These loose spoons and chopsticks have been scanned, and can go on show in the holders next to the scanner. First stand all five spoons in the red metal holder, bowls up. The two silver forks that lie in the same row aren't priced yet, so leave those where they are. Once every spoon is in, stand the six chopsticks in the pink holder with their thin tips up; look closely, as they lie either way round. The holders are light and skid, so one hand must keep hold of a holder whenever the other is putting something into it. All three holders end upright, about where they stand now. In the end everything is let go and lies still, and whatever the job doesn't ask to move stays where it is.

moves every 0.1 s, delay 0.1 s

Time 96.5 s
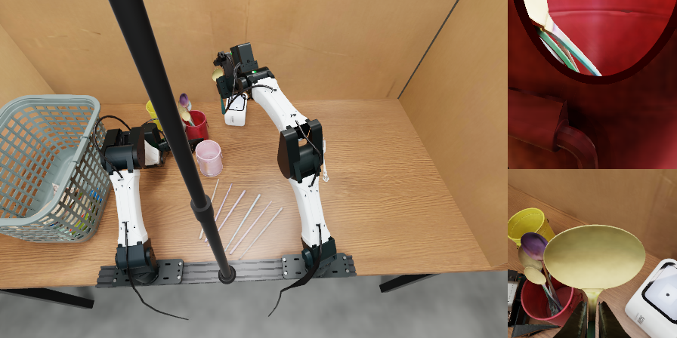C556 R471650435442557558576514563007 L442705429579513560561499421089

R454517498508491500494
R461518496505492499494
R460518496506492499494
R458513498508492500494
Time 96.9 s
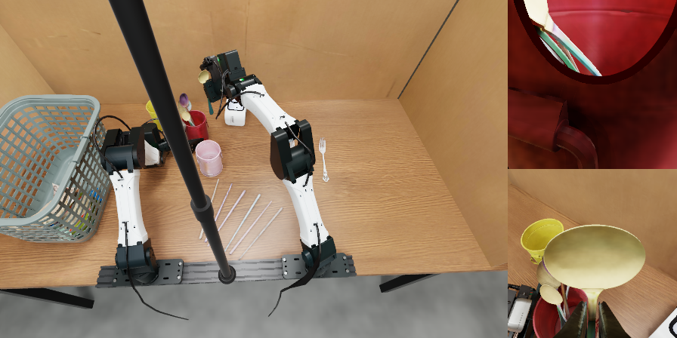C556 R459653435436551558571510570007 L442705429579513560561499421089

R453509499511491501494
R461505497509493501494
R464510496509493501494
R466514497510493502494
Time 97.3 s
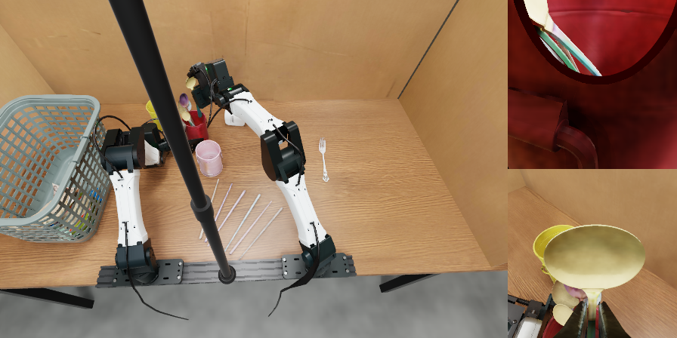C556 R447657435431544557565506575007 L442705429579513560561499421089

R477530494507494501494
R487551489501495498494
R495558487497497496494
R498546488498498497494
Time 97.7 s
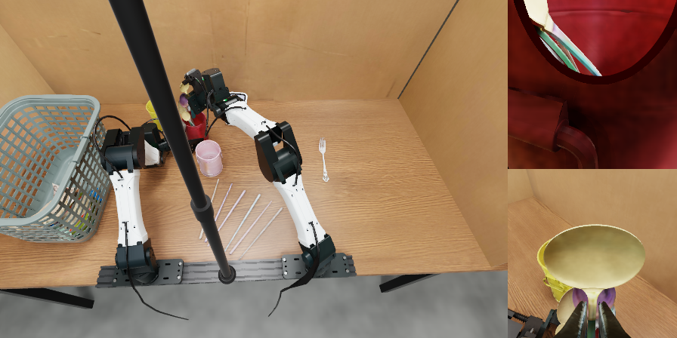C556 R442664435427537557562501578007 L442705429579513560561499421089

R498534489
R498530490
R498525490
R498522491
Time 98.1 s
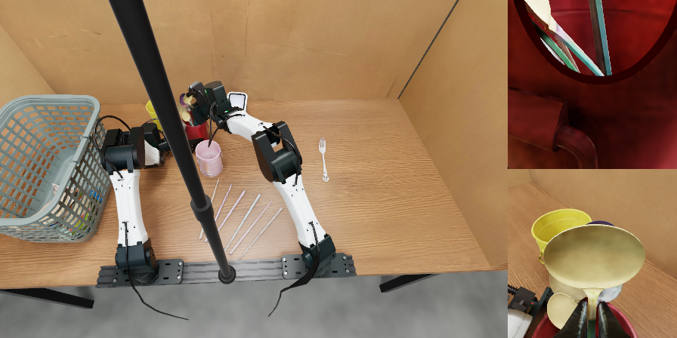C556 R443673434427538557562501578007 L442705429579513560561499421089

R498520491
R498517492
R498518492
R498518493
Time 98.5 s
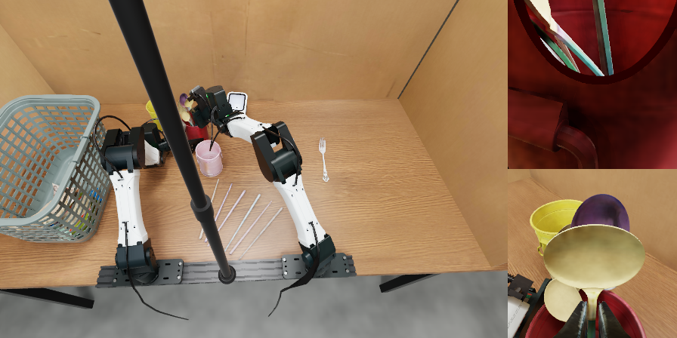C556 R443677433427538557562501578007 L442705429579513560561499421089

R499519493
R499519493
R499518493
R498516494
